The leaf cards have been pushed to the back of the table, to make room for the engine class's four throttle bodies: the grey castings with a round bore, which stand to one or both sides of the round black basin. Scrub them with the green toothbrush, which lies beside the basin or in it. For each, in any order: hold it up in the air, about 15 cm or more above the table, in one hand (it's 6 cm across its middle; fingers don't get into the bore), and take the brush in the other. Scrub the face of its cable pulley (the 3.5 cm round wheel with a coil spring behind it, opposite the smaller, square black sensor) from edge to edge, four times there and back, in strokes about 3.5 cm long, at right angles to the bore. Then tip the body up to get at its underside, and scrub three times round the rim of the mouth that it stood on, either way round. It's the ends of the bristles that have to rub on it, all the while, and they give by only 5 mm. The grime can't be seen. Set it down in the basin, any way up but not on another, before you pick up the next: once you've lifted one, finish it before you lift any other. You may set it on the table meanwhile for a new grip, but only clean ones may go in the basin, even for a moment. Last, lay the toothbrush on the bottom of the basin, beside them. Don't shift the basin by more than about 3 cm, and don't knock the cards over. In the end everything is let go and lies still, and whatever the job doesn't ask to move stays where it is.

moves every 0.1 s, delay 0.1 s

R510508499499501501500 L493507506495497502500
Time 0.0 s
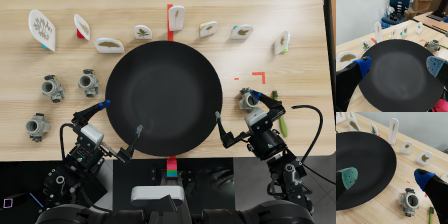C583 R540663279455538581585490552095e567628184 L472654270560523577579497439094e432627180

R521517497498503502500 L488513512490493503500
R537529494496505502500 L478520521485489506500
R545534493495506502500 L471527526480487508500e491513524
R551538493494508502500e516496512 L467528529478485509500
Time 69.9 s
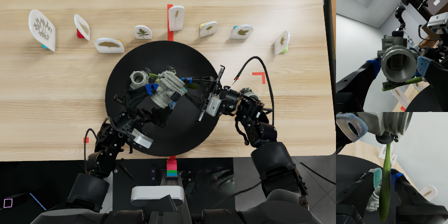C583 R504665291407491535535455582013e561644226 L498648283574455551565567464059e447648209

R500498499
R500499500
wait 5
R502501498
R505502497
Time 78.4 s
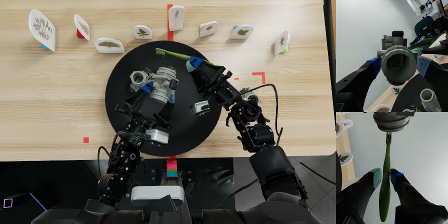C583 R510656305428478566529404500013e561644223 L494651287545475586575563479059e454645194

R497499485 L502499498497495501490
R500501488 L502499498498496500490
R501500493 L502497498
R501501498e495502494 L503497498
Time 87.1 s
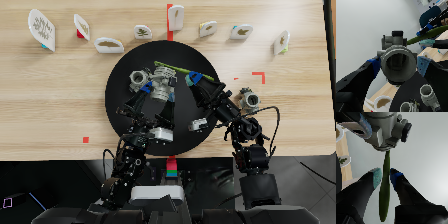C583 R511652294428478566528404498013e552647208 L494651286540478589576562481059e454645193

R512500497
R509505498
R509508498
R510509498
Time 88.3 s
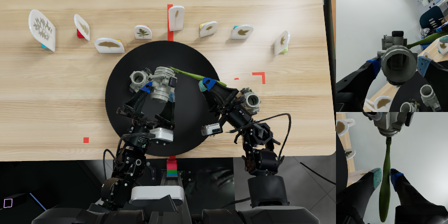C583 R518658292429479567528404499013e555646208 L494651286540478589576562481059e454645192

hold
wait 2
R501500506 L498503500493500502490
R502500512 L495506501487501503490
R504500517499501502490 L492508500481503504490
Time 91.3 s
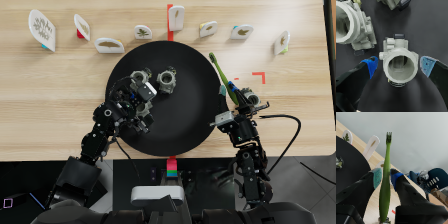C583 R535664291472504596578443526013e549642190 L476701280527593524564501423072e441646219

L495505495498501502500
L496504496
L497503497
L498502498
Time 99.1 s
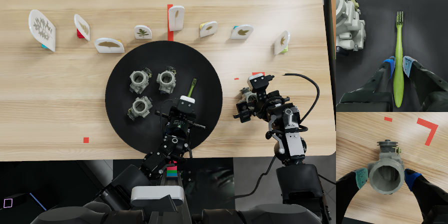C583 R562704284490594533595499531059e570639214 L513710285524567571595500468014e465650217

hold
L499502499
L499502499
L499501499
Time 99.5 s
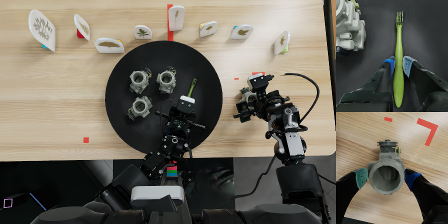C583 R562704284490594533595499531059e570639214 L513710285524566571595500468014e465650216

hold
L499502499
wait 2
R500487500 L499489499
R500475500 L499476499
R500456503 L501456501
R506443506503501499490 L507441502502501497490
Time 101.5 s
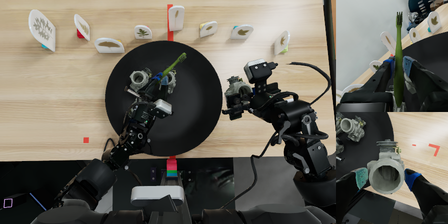C583 R541665283474588540595516527059e578633215 L493677304545495589571563468014e445647221

R468487505505502509490 L490466516524507518490e490495511
R469488505505502509490e496504508 L493467512522507520490e489494507
R470488506505502508490e497503509 L489467511520505520490
R470489505504501508490 L490463511521506520490
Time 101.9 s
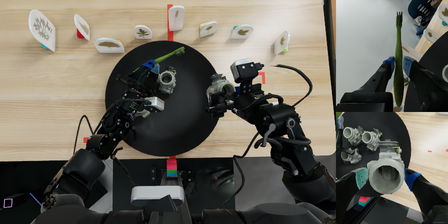C583 R529662284465583544593527524059e574636217 L487667309555487582544588485014e439644225

R468489506505502509490 L492464508521507521490
R468489506505503509490 L493466505519506522490
R466489506505502509490 L493467502519506522490e482488501
R465489506505502509490 L494468500519506523490e483488499
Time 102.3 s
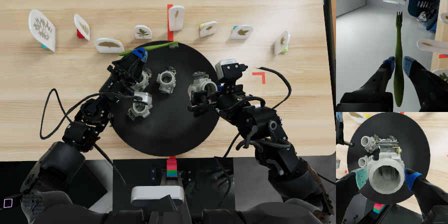C583 R515660285457576548590538521059e568640220 L482654312566487574510599509014e430638228

R464488506505503510490 L492470499518505522490
R463489505504503511490e466516500 L492471498517505522490
R465490505504502510490e463515497 L497480492512504514490
R467491503503502509490 L501491485506503506490
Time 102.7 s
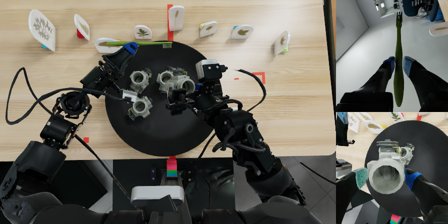C583 R501657287449568553585549518059e558645221 L478645312572492569482594529014e424634227

R475493502502502507490 L504500483502502502490
R481493502502501506490 L504503485e500503487
R491495502502501503490e484504495 L504500491e502504492
R498496502e489503495 L504498495
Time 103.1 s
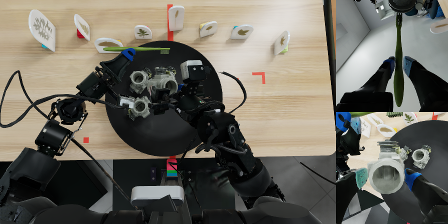C583 R493656287446564555582554518059e550648220 L477646307572493569480593530014e422632224

R501497501 L506498496
R502496502 L505498496
R501496502 L505499496
R501496502 L505499497
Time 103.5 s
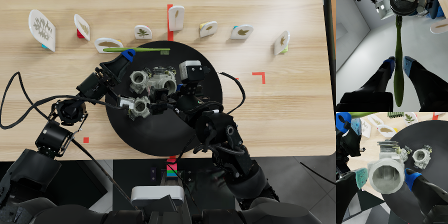C583 R493656287446564555582555517059e548648219 L478645307573492568481593531014e422633223

R501496502 L503499498
R500497501 L502499498
hold
hold
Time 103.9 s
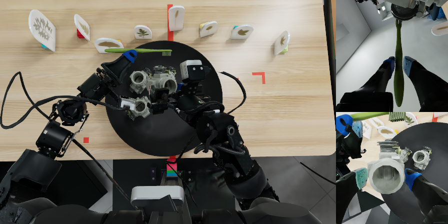C583 R493655287446563556582555518059e548648219 L479645306573492567481593531014e422633223

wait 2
L499505497
L498511493
L498511489
L498509488
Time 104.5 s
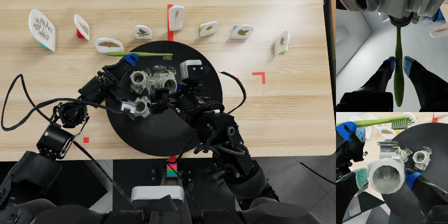C583 R493655287446563556582555518059e548648219 L479648304574492567481593531014e422633222

L498506489
L499502490
L499500495e502503492
L500500498e503504495
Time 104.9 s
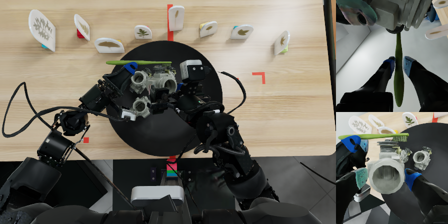C583 R493655287446563556582555518059e548648219 L478649300573493567481593531014e422633219

hold
L501502499
L501502499
L501502499
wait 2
L498500498
L495499496
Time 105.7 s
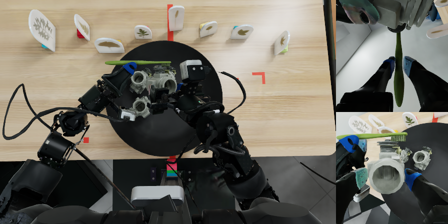C583 R493655287446563556582555518059e548648219 L478649300573492568481593531014e421633218

L486493496
L480487495
L483487496
L489491497e497497492
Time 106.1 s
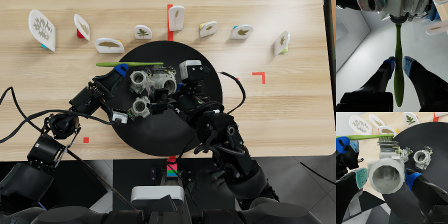C583 R493655287445563555581555518059e548648219 L472646298573493568481593530014e419631216

L499497500e505506495
L506502503
L516510503
L521514504
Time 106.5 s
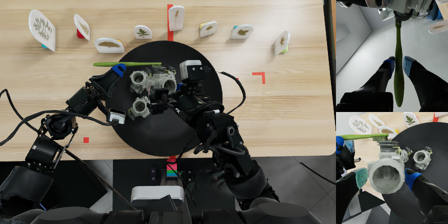C583 R493655287445563555582555518059e548648219 L474646298574492567481593532014e421632215

L518512504
L511508503
L500501501
L494497499e500500495
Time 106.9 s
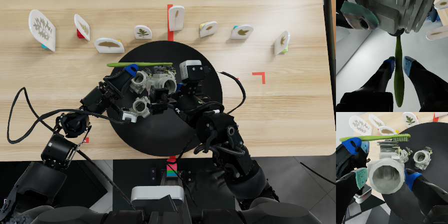C583 R493655287445563555582555518059e548648219 L479650299574491567482593532014e424635216

L484490498e494495492
L477486496
L481487496
L488491497
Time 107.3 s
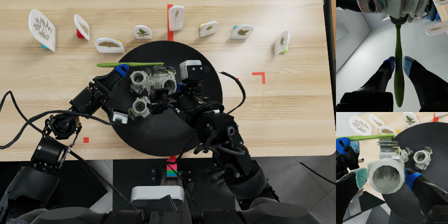C583 R493655287445563555582555518059e548648219 L472646298573493568481593531014e422634214

L499497499
L506502501e509509499
L515508504e516516501
L521513505
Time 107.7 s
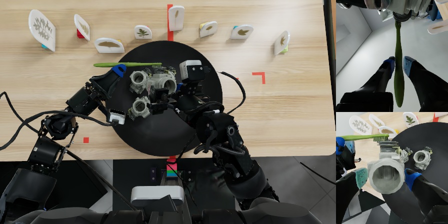C583 R493655287445563555582555518059e548648219 L474646298574491567482593532014e423634213

L517512504
L512507504
L501501502
L494497499
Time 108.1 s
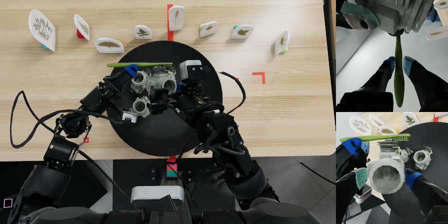C583 R493655287445563555582555518059e548648219 L479650299574492567482593532014e426637214

L484490497
L478485496
L481487497
L488491497
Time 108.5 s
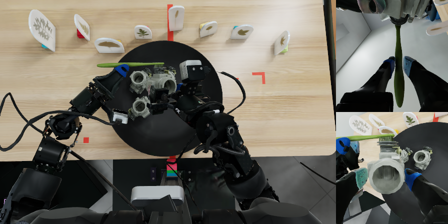C583 R493655287445563555582555518059e548648219 L472646298573493568481593531014e424635213

L499497499e504504496
L506501501e510510498
L515508503
L520514505
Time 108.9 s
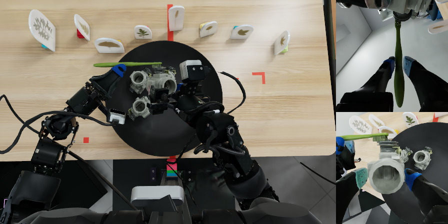C583 R493655287445563555582555518059e548648219 L474646298574492567481593532014e425637212

L518512505
L512507504
L501501501
L494497499
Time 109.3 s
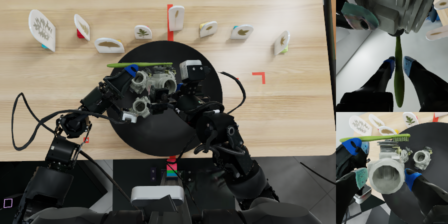C583 R493655287445563555582555518059e548648219 L479650299574492567482593532014e428639213

L484490498
L477486496
L481487496
L488491497
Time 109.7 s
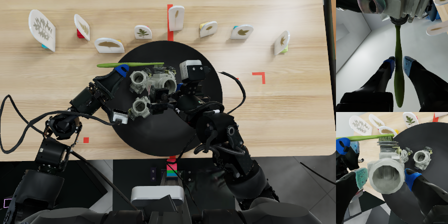C583 R493655287445563555582555518059e548648219 L472646298573492568481593531014e425637212

L499497500
L506502502e509508500
L515508504e516513503
L521512505
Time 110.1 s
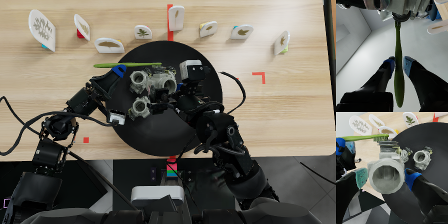C583 R493655287445563555582555518059e548648219 L474647298574492567481593532014e426637212

L517511505
L512507504
L501501502
L494496499
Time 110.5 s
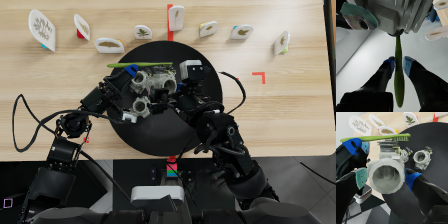C583 R493655287445563555582555518059e548648219 L479650299574492567482593531014e429640213

L484490497
L477485496
L481487497
L488491497
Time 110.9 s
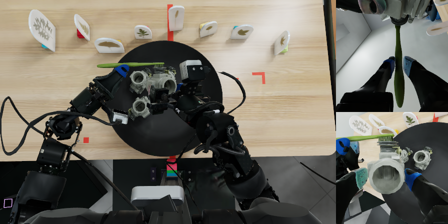C583 R493655287445563555582555518059e548648219 L472646298573492568481593531014e426637211

L495496498
L498497500
hold
L500498500
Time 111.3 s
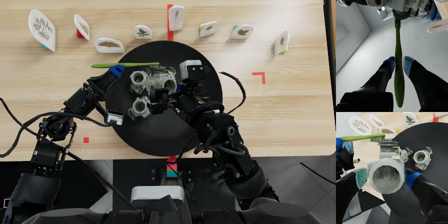C583 R493655287445563555582555518059e548648219 L471645298574492567481593531014e425636211

hold
L499498500
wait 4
R505501506505503497490 L500497506
R511503513509505494490 L501495513
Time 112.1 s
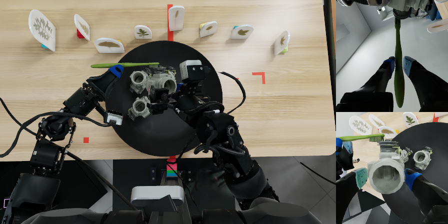C583 R493655288447562558582554518059e548648218 L471645298574492567481593531014e425636212

R518506519514508489490 L498494518498499499490
R523508523517510485490 L496496520496497499490
R521506521519510485490e495501486 L494501515493494499490
R517504518521510485490e492501484 L492503511491492499490
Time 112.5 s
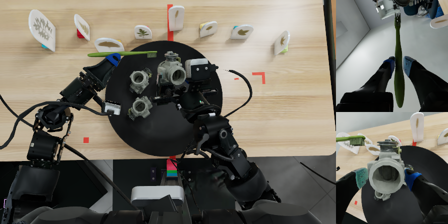C583 R502655299468550580593532517059e549648216 L469643305571496570480595525014e425636215

R510502509520507486490 L493505509490490499490
R510500506521506485490 L496507507490489499490
R506498499522503485490 L502508506490490498490
R504498495523501484490 L508508506490491498490
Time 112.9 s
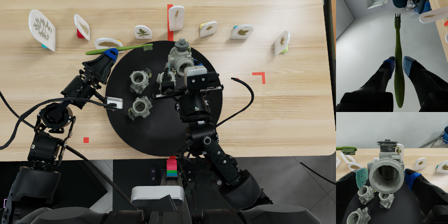C583 R507652303484525596599508515059e548648210 L467646308561506579480598508014e426637214

R497500490523496485490e502497482 L515506505491493497490
R494501487522493485490e501497484 L521504504492495497490
R490504485521491486490 L524501502493496496490
R490501485522491486490 L525498500495497496490
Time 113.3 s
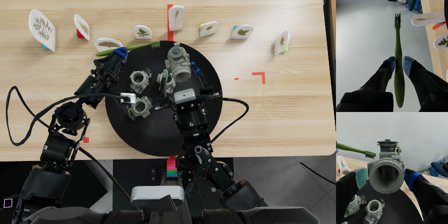C583 R504650298477493597596483522059e550647206 L474649309554515583484598493014e429640214

R488502486518491487490 L518498494498499498490
R487502488515491490490 L510497489
R491499492512494493490e497501501 L504500489
R494499495509496494490e496501499 L502502490
